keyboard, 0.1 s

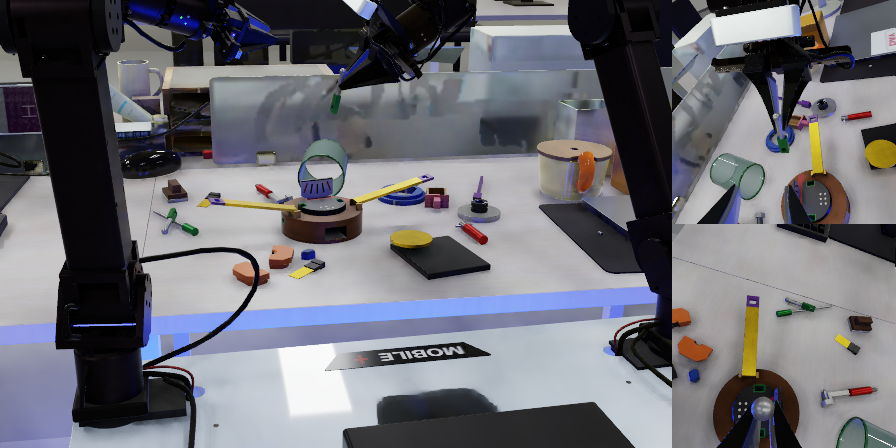R 16 216 1153, -80 58 -14, -32 -22 92, 6. L -90 141 1074, 79 31 52, 40 38 -83, 23. Camera 437, 0 35 94, 100 -1 0

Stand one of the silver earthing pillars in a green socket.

R> a1 f25 w4 k2 l3 x6 L> a20 f16 s11 k3 q4 l1
